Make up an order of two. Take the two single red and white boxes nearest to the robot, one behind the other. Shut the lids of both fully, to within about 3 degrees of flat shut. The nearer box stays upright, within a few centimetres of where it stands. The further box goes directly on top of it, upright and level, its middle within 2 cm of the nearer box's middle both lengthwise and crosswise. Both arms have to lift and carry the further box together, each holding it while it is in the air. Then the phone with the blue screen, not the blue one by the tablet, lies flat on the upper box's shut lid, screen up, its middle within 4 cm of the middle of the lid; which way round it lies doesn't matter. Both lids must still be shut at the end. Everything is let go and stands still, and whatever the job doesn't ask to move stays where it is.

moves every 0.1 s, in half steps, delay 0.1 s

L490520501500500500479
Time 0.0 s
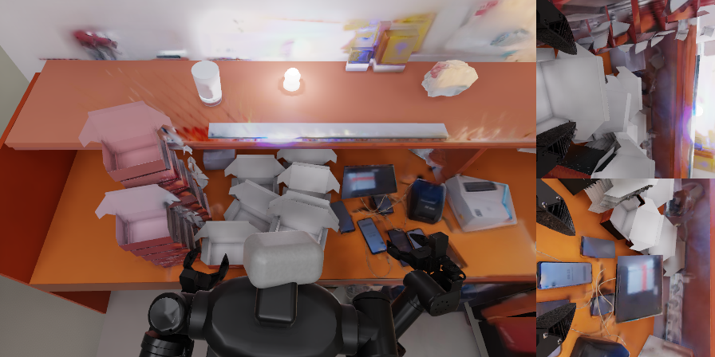C559 R623780362476558578596503528093e577772265 L456780350526529592596498474092e428724213

L482540499500500500479
L474560500500500500460e450524526
L470568500500500500460e435526533
L472574498498502502461
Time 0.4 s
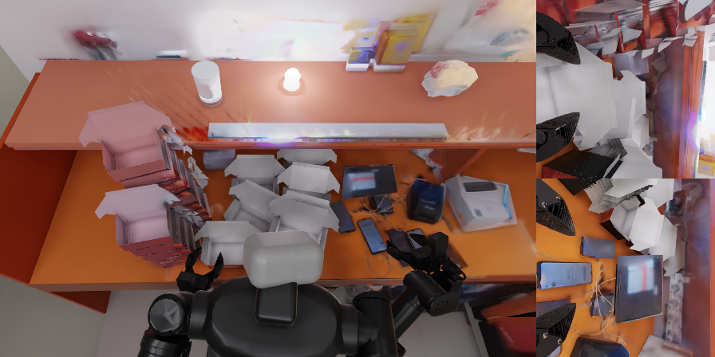C559 R623780362476558578596503528093e577772265 L451790350525528592597498474054e424727216

L484546499498500502475
L486542501490494501473e469508519
L484546501486490501481e465506519
L492538499488496503487
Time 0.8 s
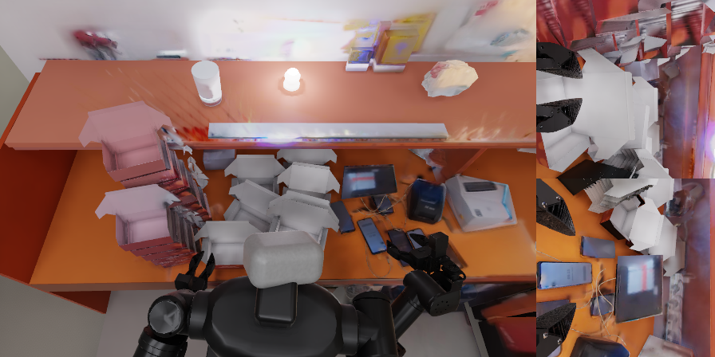C559 R623780362476558578596503528093e577772265 L446800350521534592598498478020e418730220

L496532498482488503495
L494532500476482504500
L502514504486488501500e487504509
L500510504488490501500e479506514
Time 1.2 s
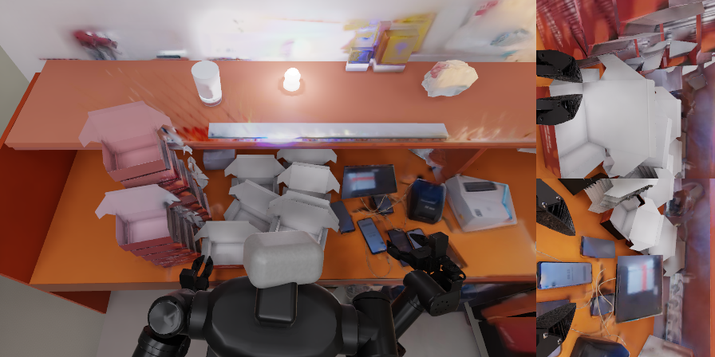C559 R623780362476558578596503528093e577772265 L445806350512546588599498488016e417732221

L500516500486490503500
L500512502488490503500
L500512502490490501500
L500508502492494501500e491510511
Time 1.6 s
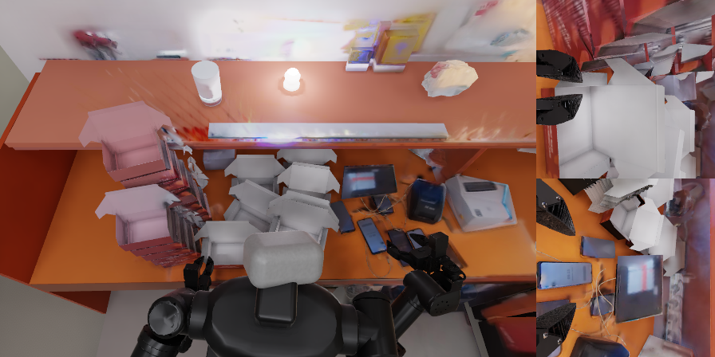C559 R623780362476558578596503528093e577772265 L444810350505554584600499494016e416734223

L500508502492494501500e487510513
L498510502490492503500
L500508502492494501500
L502500504
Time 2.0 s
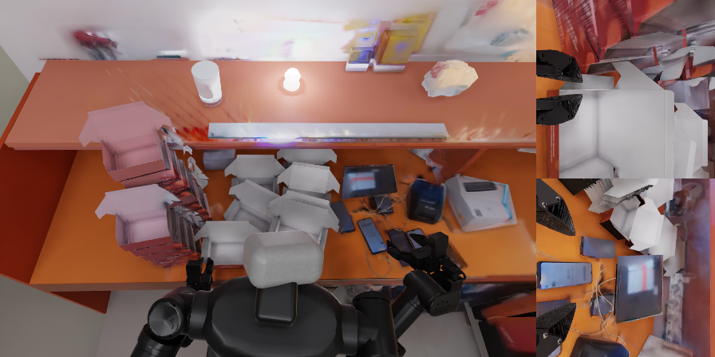C559 R623780362476558578596503528093e577772265 L444812349500559580600500500016e415736224

hold
hold
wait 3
R485490511502494498500e504500504
R445462541508480495500e515498513
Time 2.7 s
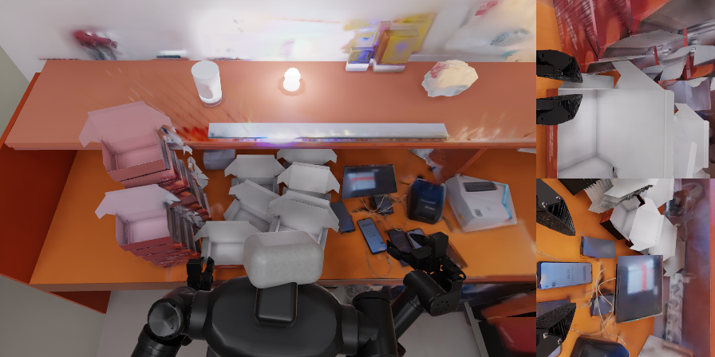C559 R622780362475558578596503529093e578771266 L444812350500560580600500500016e415737225

R388426573513460491500e530494526
R332402584517442485500e543490535
R293398567519432482500e547486538
R272412535517426483500e547484538
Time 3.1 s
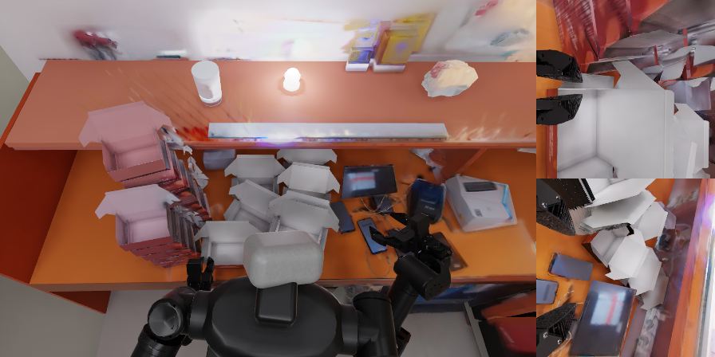C559 R592763377453553571579490560093e585770271 L444812350500560580600500500016e415737225

R277434498511428483500e547482538
R305458470507436485500e541482533
R348476458503448488500e532484523
R409490465501468492500e519490514
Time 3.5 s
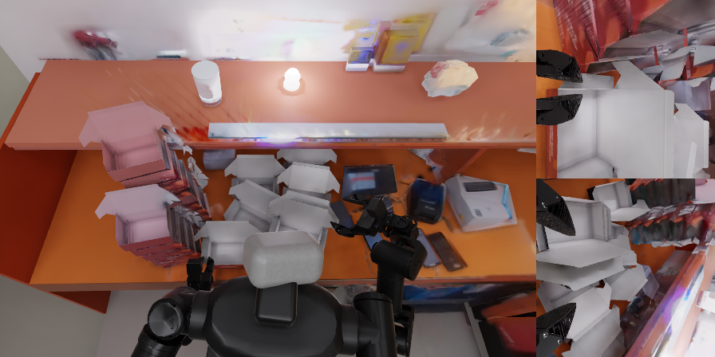C559 R553753373432556548545480587093e592767277 L444812350500560580600500500016e415737225

R463496485502486498500e508496505
R492500497
hold
hold
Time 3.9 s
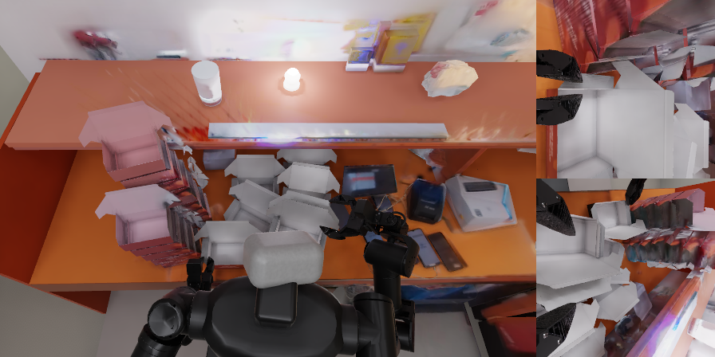C559 R548753371430556544539479590093e594766278 L444812350500560580600500500016e415737225

hold
R492500503e502498506
R471498512498496504500e497498518
R440496523497490510500e491500537
R408494534497486514500e482498554
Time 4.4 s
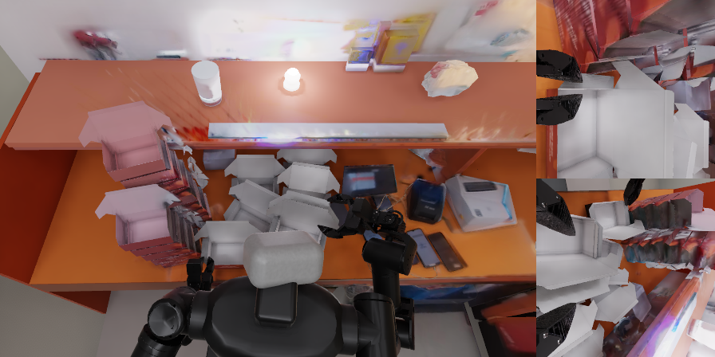C559 R543753373427554541537481591093e593766282 L444812350500560580600500500016e415737225

R379494538495482516500e477496566
R356496534493476517500e474492578
R340500527491474513500e471484585
R331508516491474507500e467478591
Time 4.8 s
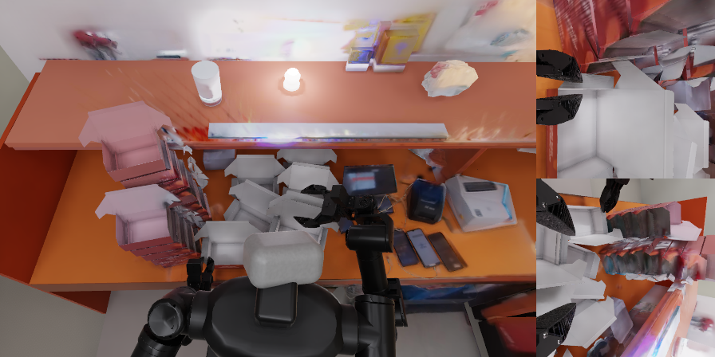C559 R517753381417547528526489596093e588764296 L444812350500560580600500500016e415737225

R328518502490472499500e465470593
R334534487487474493500e465462591
R350548478489476485500e465456587
R373564472490480477500e466452581
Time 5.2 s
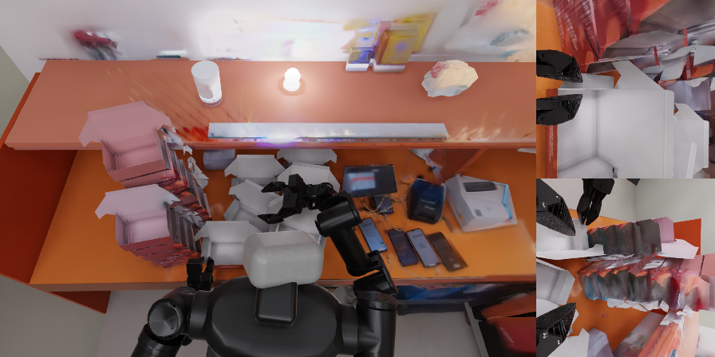C559 R488758380414550512512496599093e583758311 L444812350500560580600500500016e415737225

R399574472494484472500e468450573
R428578476496486470500e473452562
R452578482498490470500e476454552
R473568488500494474500e481460542
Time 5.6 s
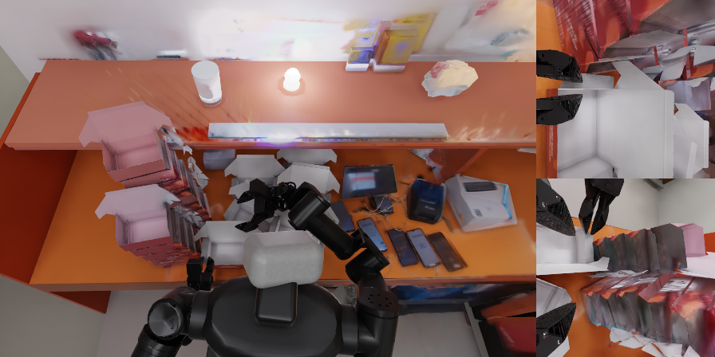C559 R470773376424565501502500600093e577750324 L444812350500560580600500500016e415737225

R487554493500496480500e486470529
R496532496501498486500e491482517
R498512498502498494500e495492508
R496500498
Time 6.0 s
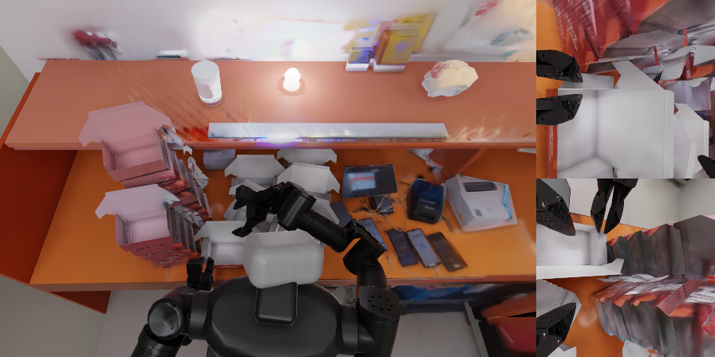C559 R467782374433574500500500600093e575745329 L444812350500560580600500500016e415737225

hold
hold
hold
R498510498500500498494 L502512506494498500500
R496522496500500498494 L505522510490498501500
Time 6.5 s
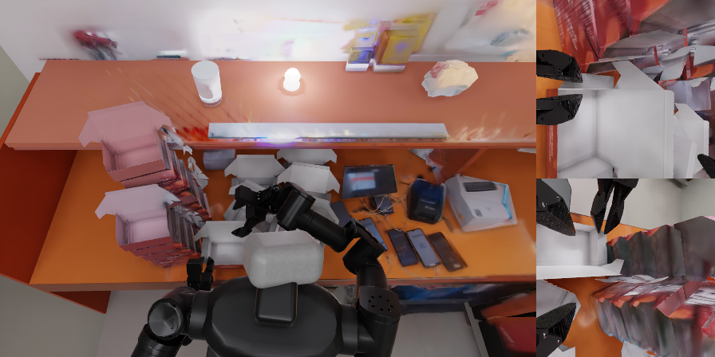C559 R467783374433574500499500600092e575745329 L444813350500561579600500501016e416737225

R496520496500500500488 L505510514
R495522492500500496488 L505512512
R494526495500500494488 L503522512498500498500e490516519
R489528493499500492488 L503526514e488520523
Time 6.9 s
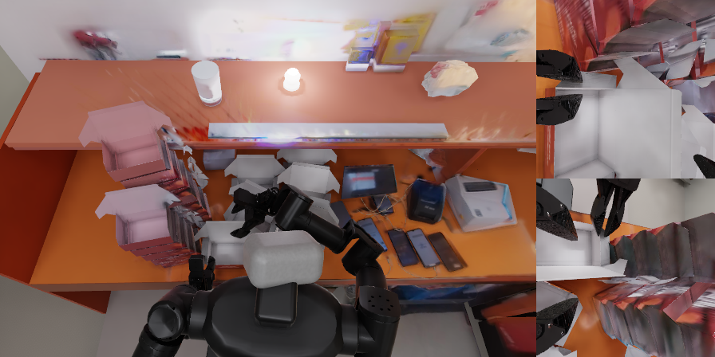C559 R466788373435576499499500600078e574745329 L444817352499564577600500502016e416742228

R492524497502500494492e493490511 L501520514
R492524495502498494500e493488513 L503522512
R496528496499498492500 L503524512
R496520496500500494500 L503518510
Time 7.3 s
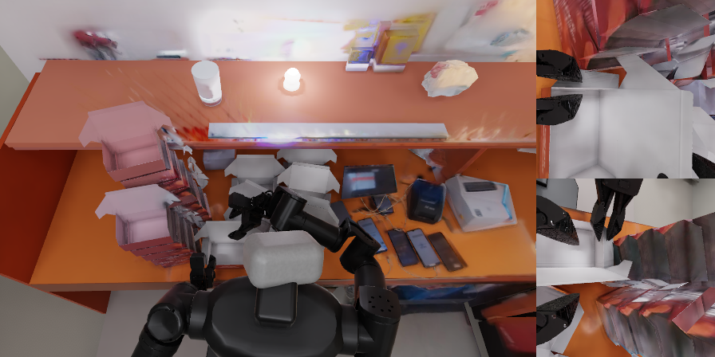C559 R465793373439579499499500600070e572744330 L444821355499564577600500502016e415745232

R496508496 L502510504498500500494
L502506502498500500494
R499500488 L502504500500500500492
R500498476e508498499 L502502500500500500493
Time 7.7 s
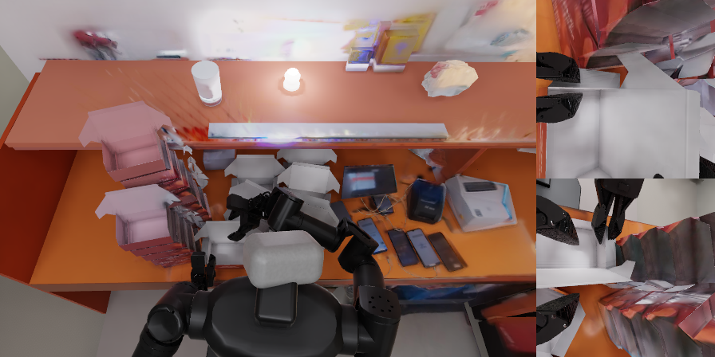C559 R464794372440580500499500600070e571744330 L444822356499564577600500502010e415747233

R499500468e510500499 L504504498500502500494e490498505
R502500476 L502502498500502500495e488496505
R502502474 L502504496500500500495
R502504470 L502504496
